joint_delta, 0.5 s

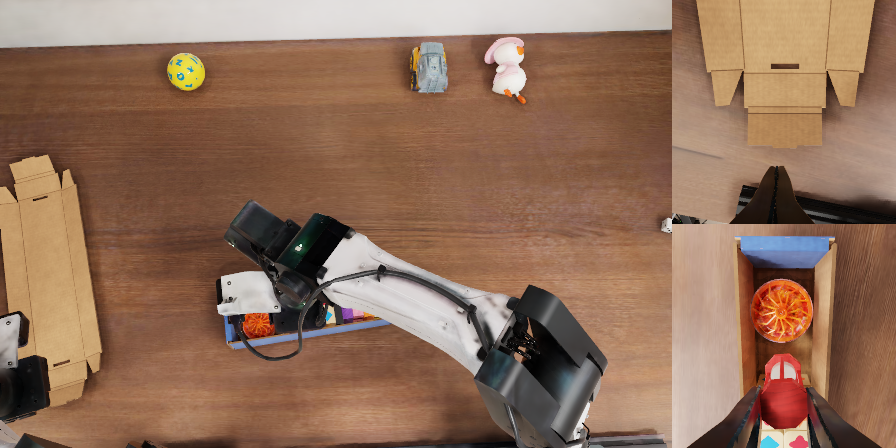R joints 54 112 86 -54 -8 -43, 224 95 95, -2 24 -97, 99 13 1, 26. L joints 60 76 47 -57 4 45, 119 431 91, 10 3 -99, 26 -97 -1, 0. Camera 33 30 896, 37 -1 -93, -3 -100 0

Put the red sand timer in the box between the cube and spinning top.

R496509478528501503494
